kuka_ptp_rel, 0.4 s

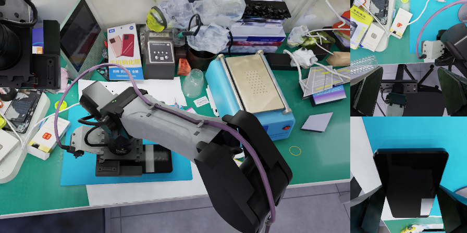R joints 44 110 75 -51 -5 -46, 248 -3 35, -2 11 -99, 100 0 -1, 78. L joints -14 87 111 -88 -6 -12, 279 173 308, 45 0 -89, 0 -100 0, 87. Camera -5 3 725, 47 -16 -87, -7 -99 14

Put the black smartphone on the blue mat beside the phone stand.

R: PTP_REL {A1 -0.09, A2 -0.17, A3 -0.08, A4 -0.09, A5 -0.02, A6 -0.09}
R: GRIP(36.4)
